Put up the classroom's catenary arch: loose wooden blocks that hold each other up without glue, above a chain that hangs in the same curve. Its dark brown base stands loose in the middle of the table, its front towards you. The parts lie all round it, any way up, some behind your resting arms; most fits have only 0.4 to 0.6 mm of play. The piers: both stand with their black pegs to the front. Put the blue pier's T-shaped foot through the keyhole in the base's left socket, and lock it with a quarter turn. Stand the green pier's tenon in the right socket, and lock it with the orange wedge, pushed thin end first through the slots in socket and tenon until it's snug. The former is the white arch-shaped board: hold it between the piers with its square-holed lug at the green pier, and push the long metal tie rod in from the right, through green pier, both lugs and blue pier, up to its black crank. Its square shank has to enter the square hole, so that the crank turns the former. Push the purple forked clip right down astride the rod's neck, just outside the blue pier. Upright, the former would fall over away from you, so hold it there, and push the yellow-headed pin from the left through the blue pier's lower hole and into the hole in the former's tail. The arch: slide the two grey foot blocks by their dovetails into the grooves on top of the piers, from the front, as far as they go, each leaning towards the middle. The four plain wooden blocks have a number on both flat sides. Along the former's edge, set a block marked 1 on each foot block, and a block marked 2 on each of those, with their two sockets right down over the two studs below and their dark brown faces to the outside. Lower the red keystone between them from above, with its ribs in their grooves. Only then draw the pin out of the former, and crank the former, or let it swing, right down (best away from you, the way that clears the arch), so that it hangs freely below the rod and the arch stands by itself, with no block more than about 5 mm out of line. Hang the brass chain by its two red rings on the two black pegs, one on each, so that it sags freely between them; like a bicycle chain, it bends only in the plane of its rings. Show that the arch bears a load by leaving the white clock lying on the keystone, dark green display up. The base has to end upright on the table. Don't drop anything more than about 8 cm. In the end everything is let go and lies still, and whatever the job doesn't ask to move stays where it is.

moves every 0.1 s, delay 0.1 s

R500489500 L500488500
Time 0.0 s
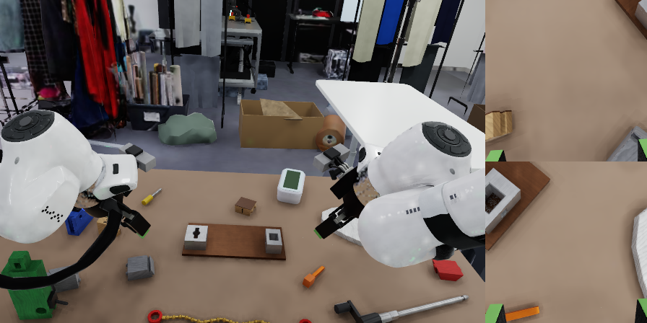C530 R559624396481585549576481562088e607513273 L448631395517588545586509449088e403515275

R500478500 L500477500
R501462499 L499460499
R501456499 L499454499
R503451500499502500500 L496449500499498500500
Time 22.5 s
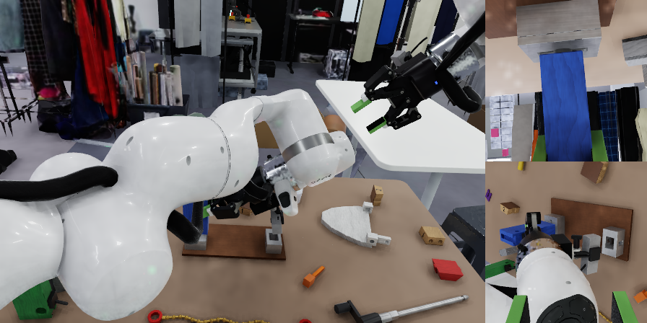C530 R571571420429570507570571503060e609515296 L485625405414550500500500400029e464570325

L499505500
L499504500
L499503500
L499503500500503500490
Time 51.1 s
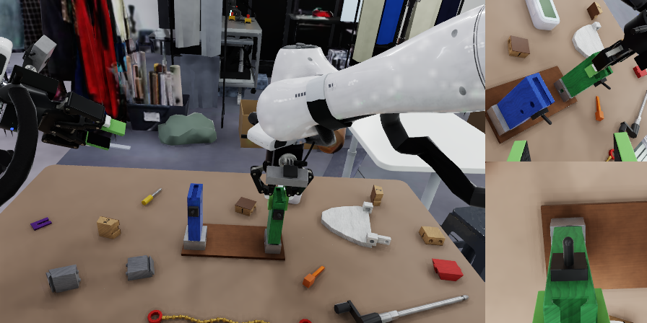C530 R530620405500600500400500502029e591520306 L451573387578548540562434458060e377526246

hold
hold
hold
R500501500500499500514
R500501500500499500509
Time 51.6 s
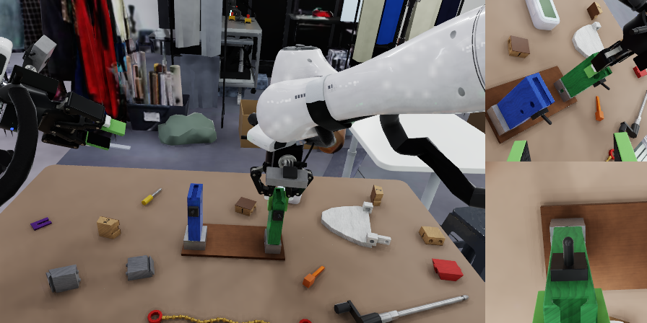C530 R530621405500600500400500502029e590521306 L451573387578548540562434458060e377526246

R500501500500499500509
hold
R501498500
hold
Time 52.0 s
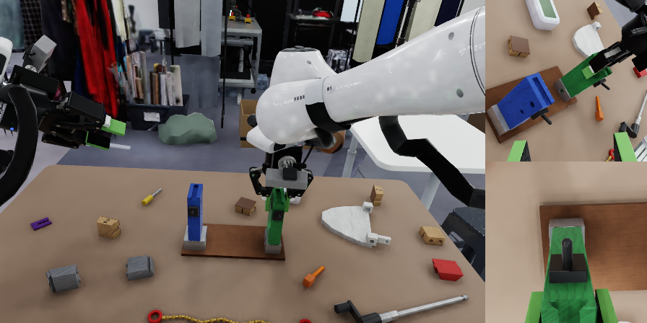C530 R529621405500600500400500501038e590521306 L451573387578548540562434458060e377526246

hold
hold
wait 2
R500488500
R500476500
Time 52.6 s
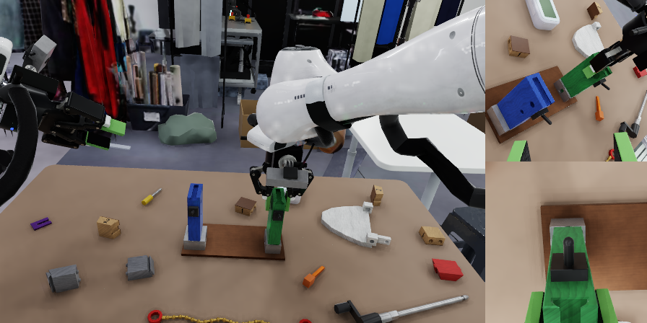C530 R529620405500600500400500501038e591520306 L451573387578548540562434458060e377526246

R500469499501507499500
R500473498501514498500
R499485498502517497500
R499491499502519497500
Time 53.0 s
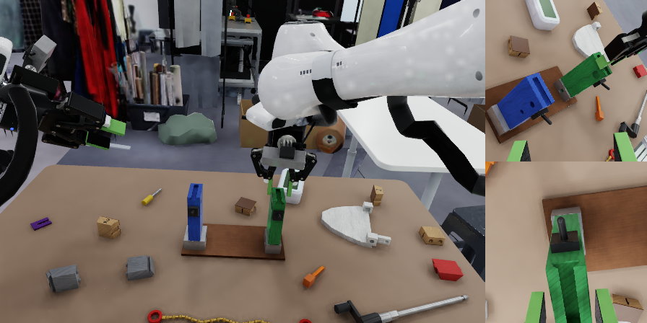C530 R530609405501600502401501514038e592519303 L451573387578548540562434458060e377526246

R500495499502519497500
R500496499502519497500
R499496499503519497500
R499497500503519498500
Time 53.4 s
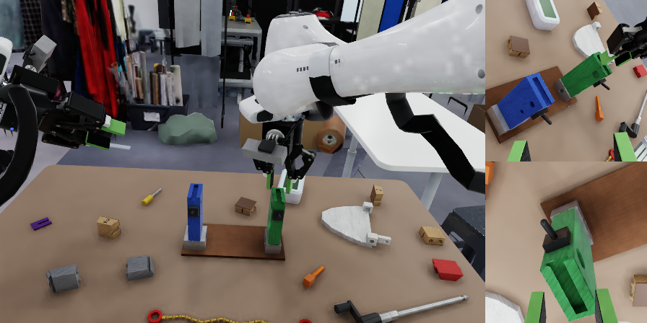C530 R529607404506600503409504542038e591519303 L451573387578548540562434458060e377526246

R500498499503519498500
R501498499503518498500
R499498499504518497500
R499498499504519498500
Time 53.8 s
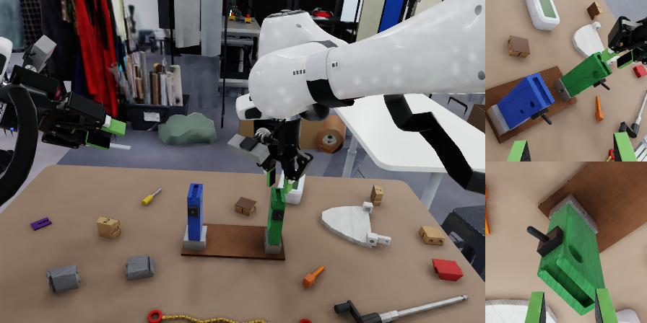C530 R529606404509599506424504565038e591519302 L451573387578548540562434458060e377526246

R500499499504519498500
R500499500504519498500
R499499499505518498500
R498499499505518499500
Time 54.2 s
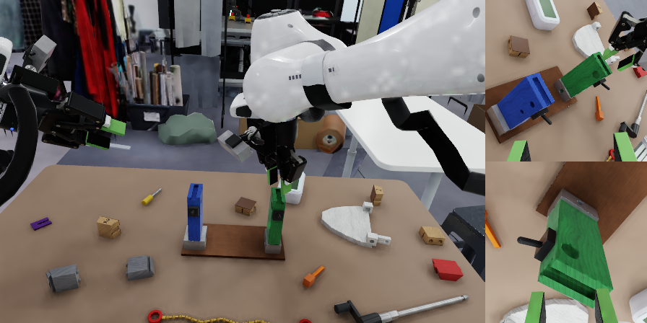C530 R529605403514599508446501584038e590519302 L451573387578548540562434458060e377526246

R500501499505519499500
R501500499505519499500
R500500499506518499500
R499500499506518499500
